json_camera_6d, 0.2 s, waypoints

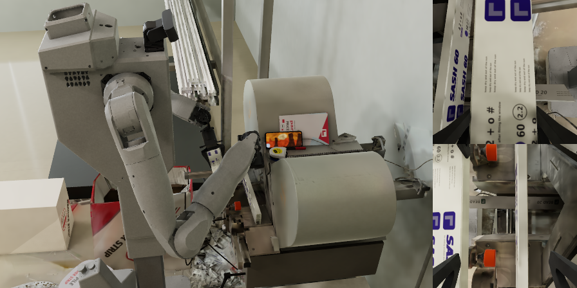R 111 96 1889, -7 48 87, 99 -8 13, 84. L 3 84 2039, 28 96 -4, -96 28 0, 56. Camera 1340, 0 -83 -56
{"right": {"position": [0.111, 0.096, 1.889], "rotation": [-0.132, -0.874, 0.468, 0.989, -0.082, 0.127], "gripper": 0.084}, "left": {"position": [0.003, 0.084, 2.039], "rotation": [-0.014, -0.034, -0.999, -0.959, 0.282, 0.004], "gripper": 0.056}}

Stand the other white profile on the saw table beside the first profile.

{"right": {"position": [0.111, 0.098, 1.890], "rotation": [-0.128, -0.875, 0.467, 0.990, -0.081, 0.119], "gripper": 0.085}, "left": {"position": [0.048, 0.091, 2.020], "rotation": [-0.246, 0.092, -0.965, -0.759, 0.601, 0.251], "gripper": 0.016}}
